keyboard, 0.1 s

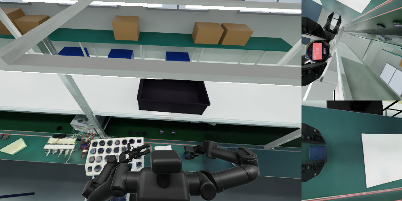R 371 1267 341, -34 94 0, 4 2 100, 37. L 13 1119 364, 93 -8 35, -21 -91 36, 53. Camera 1310, 2 78 63, 100 -2 0

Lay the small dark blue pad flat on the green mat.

R> d10 f3 s10 k1 e2 j1 x10 L> x11
